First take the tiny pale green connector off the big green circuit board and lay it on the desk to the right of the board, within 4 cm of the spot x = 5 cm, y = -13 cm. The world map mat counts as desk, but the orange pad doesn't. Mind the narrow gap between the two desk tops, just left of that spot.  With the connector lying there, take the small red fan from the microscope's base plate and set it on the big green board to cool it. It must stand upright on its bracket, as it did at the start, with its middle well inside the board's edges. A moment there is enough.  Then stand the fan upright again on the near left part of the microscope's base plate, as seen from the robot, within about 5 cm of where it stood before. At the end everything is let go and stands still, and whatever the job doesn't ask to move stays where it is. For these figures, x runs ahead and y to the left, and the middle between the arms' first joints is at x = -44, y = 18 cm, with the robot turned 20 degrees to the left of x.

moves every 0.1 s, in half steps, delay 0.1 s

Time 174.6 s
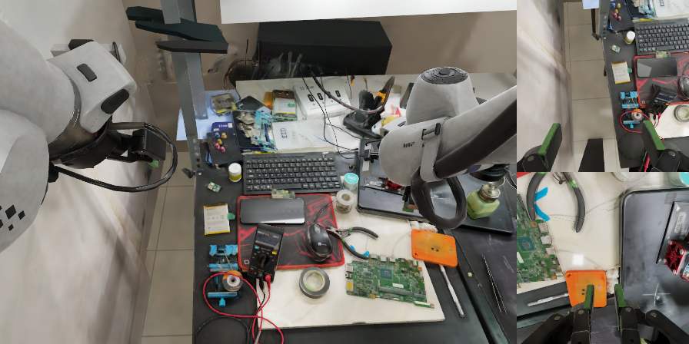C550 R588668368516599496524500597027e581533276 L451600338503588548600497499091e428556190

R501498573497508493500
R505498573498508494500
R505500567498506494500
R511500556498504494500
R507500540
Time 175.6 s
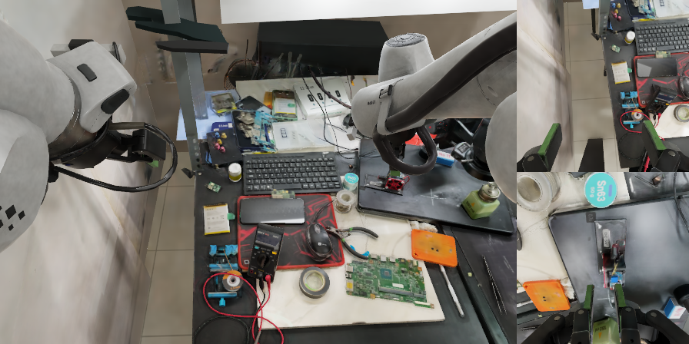C550 R589669393523597492531500595027e574544296 L451600338503588548600497499091e428556190

R504498516
R503498514499502498500
R505498513
R503498512
R503498507
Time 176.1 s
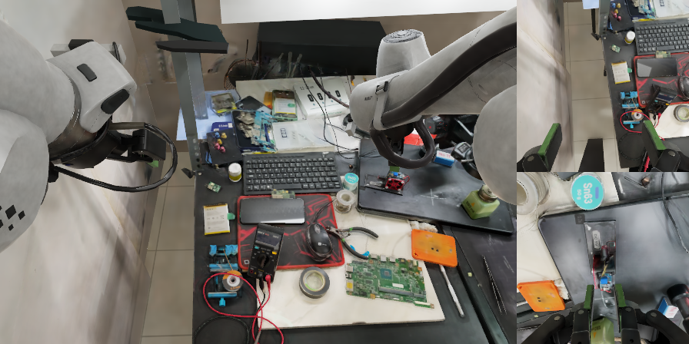C550 R590669397524597492532500595027e573546298 L451600338503588548600497499091e428556190

hold
hold
hold
hold
R505514496499500498532
R510530492499500498532
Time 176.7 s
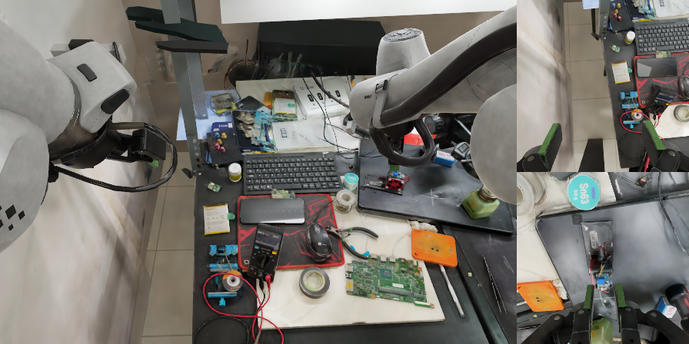C550 R590669398524597492532500595028e573546299 L451600338503588548600497499091e428556190

R514546492500500500529
R516544496502498499519
R511536496502498499510
R505526496
R506522498
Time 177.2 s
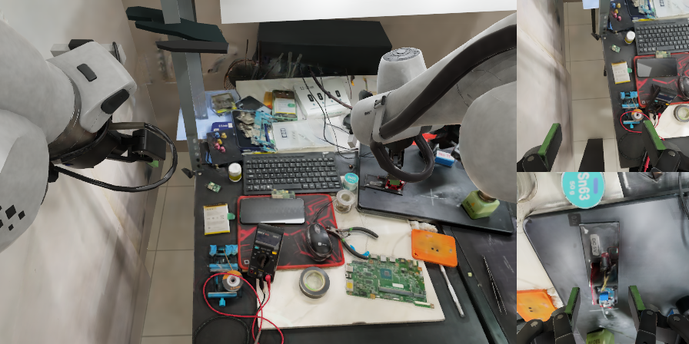C550 R593679396524597492531500595059e573549302 L451600338503588548600497499091e428556190

R506518500
R506516500
R504514500
R504514500
R504516499
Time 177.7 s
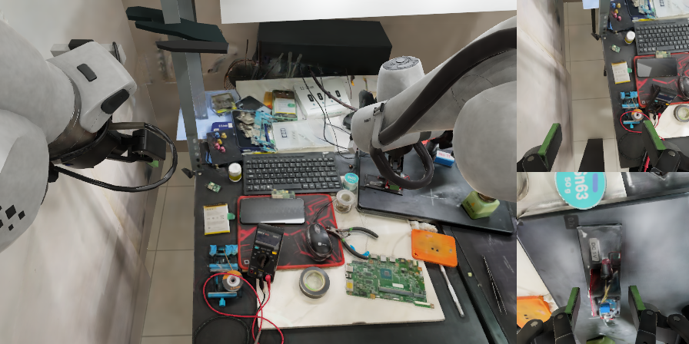C550 R594683395525597492532500595059e573550304 L451600338503588548600497499091e428556190

R504514499
R502506499
hold
hold
hold
R502500499500500500460
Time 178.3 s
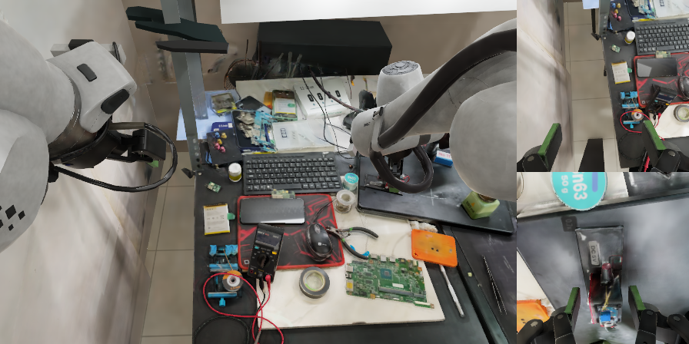C550 R594685395525597492531500595059e573551305 L451600338503588548600497499091e428556190

R502500499500500500460
R502500499500500500460
R500500500500498500460
R500500500500500500464
R500500500500500500467
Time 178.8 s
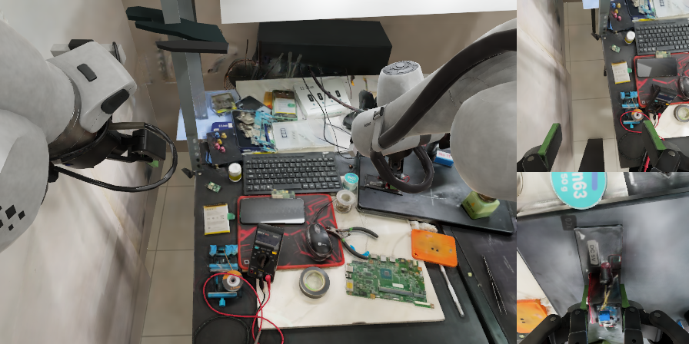C550 R594685395525597492531500595033e573551304 L451600338503588548600497499091e428556190

R500500500500500500467
R497482488500500500467
R495466476
R488466449
R484480433
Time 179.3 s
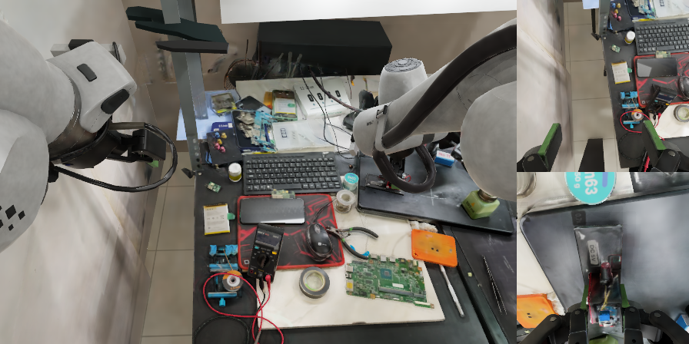C550 R593681392524597492531500595033e574548301 L451600338503588548600497499091e428556190

R486496437
R488496442
R488496438
R484500427
R491500456
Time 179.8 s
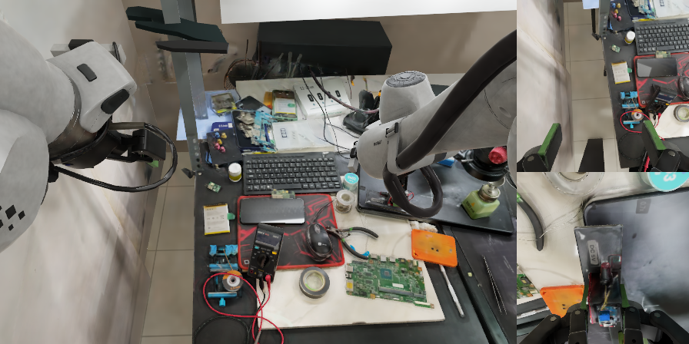C550 R589679375524597492531500595033e575540290 L451600338503588548600497499091e428556190

R493498460
R491498450
R483500423
R489496455
R495498461
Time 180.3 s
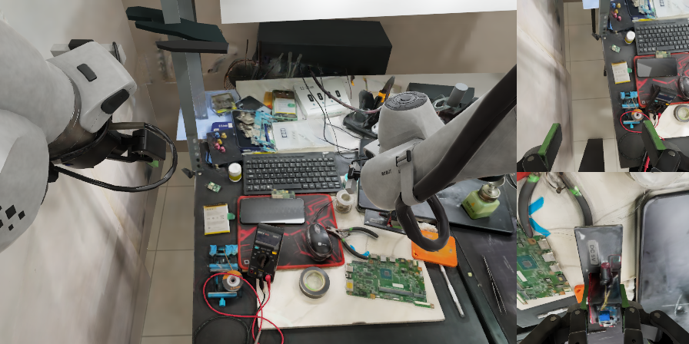C550 R586679361524597492531500595033e577535281 L451600338503588548600497499091e428556190

R492500452
R483500425
R488496453
R491500461
R489504451
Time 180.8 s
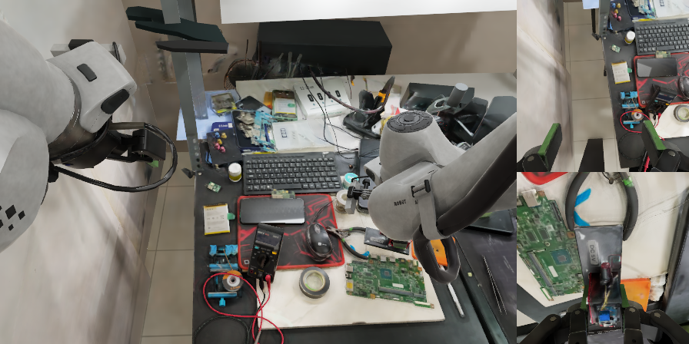C550 R583679348524597492531500595033e580531272 L451600338503588548600497499091e428556190

R484504433
R485506439
R491512456
R491518465
R494510479
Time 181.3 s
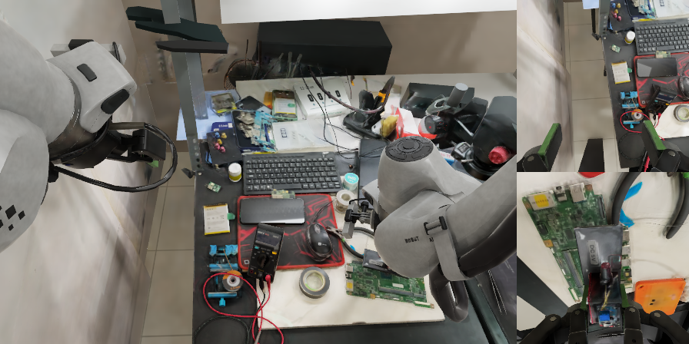C550 R580681335525597492531500595033e582530266 L451600338503588548600497499091e428556190

R498512490
R499518496
R499522496
R499520498
R500514500
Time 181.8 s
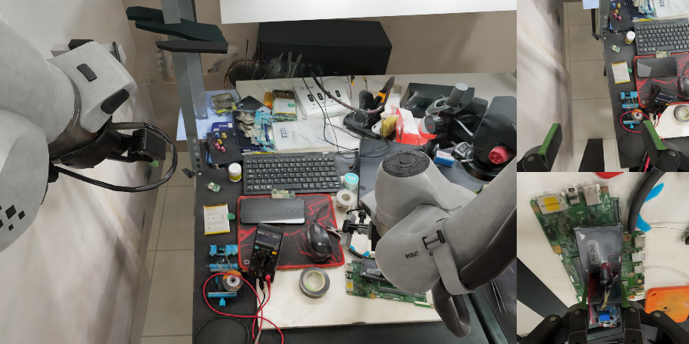C550 R579685332525597492531500595033e581530268 L451600338503588548600497499091e428556190

R501514502
R501514502
R501512502
R501510504
R501506504
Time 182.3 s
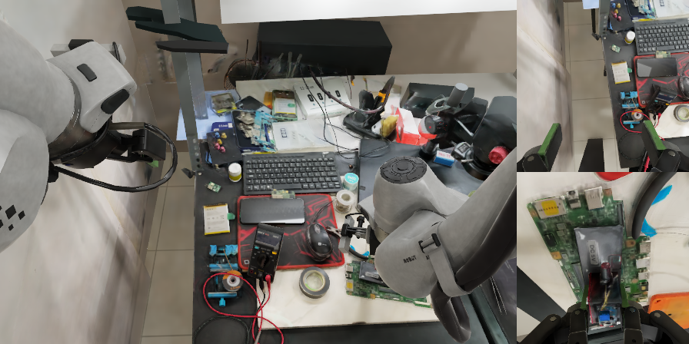C550 R579688331524597492531500595033e580531271 L451600338503588548600497499091e428556190

R501504504
R501500504
R501500504
hold
hold
R503502501500500500518
